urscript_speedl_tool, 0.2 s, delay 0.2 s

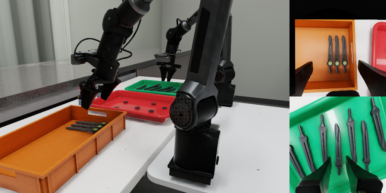R 110 227 1175, -16 98 -14, -72 -2 70, 28. L -143 187 652, -38 91 14, 34 0 94, 100. Camera 293, 0 27 96, 100 0 0

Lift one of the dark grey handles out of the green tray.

speedl(in_tool([-0.010, 0.002, 0.032, 0.01, -0.01, 0.00]), a=5) # right
rq_move(183) # right
speedl(in_tool([0.000, 0.000, 0.000, 0.00, 0.00, 0.00]), a=5) # left
rq_move(0) # left
